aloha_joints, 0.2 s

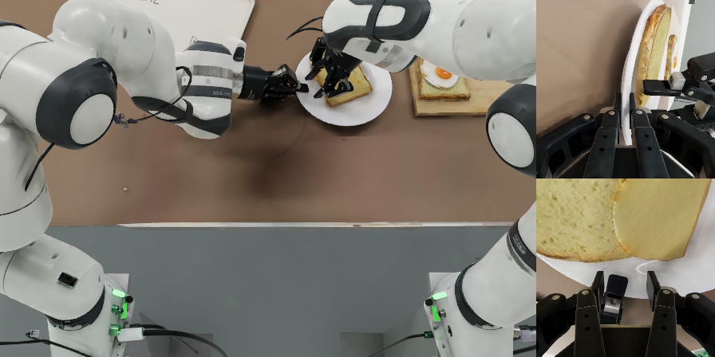R joints 32 8 -6 -131 44 141 60, 462 -84 45, -5 45 -89, -92 -37 -13, 45. L joints -27 21 -13 -126 -115 141 59, 463 -56 27, 16 -88 -45, 8 -45 89, 10. Camera -211 16 1063, 40 1 -92, 0 -100 -1
[-0.470, 0.361, -0.231, -2.204, -2.002, 2.454, 1.036, 0.11, 0.567, 0.141, -0.098, -2.282, 0.767, 2.468, 1.045, 0.51]

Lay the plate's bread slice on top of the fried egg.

[-0.470, 0.361, -0.231, -2.204, -2.002, 2.454, 1.036, 0.00, 0.551, 0.183, -0.094, -2.270, 0.829, 2.501, 0.960, 0.51]
